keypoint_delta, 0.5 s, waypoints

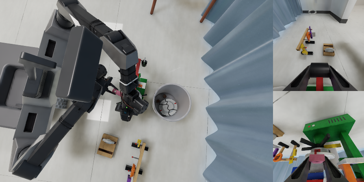R -132 868 141, 69 63 -37, 47 1 88, 26. L -59 796 -23, -14 77 -62, -98 0 22, 36. Camera 1080, 0 99 16, 100 0 0

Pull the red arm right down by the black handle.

R510500495514500524490499478 L500505500535498491465498506
